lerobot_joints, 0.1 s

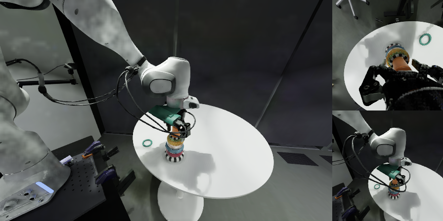R joints -13 14 -13 -127 4 141 -27, 493 -239 132, -1 1 -100, 1 100 1, 88. Camera 191 -503 488, 59 65 -47, 74 -67 0
{"j1.pos": -12.5, "j2.pos": 14.4, "j3.pos": -13.3, "j4.pos": -127.1, "j5.pos": 4.2, "j6.pos": 140.9, "j7.pos": -26.9, "grip.pos": 100}

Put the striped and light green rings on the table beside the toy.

{"j1.pos": -12.5, "j2.pos": 14.3, "j3.pos": -13.3, "j4.pos": -127.5, "j5.pos": 4.1, "j6.pos": 141.6, "j7.pos": -26.9, "grip.pos": 54}
